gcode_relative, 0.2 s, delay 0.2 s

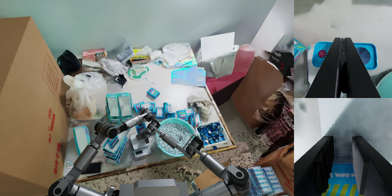R 438 28 48, 23 9 -97, -35 94 0, 21. L 517 60 136, 14 10 -98, 38 -92 -4, 0. Camera -106 41 1398, 57 -3 -82, -3 -100 1

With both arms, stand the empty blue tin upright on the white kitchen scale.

T1 G91 G1 X-2.7 Y-0.7 Z-0.4 A0.0 B0.0 C0.0 S19.5
T2 G91 G1 X-7.9 Y-3.9 Z1.5 A-0.2 B0.3 C0.1 S0.0
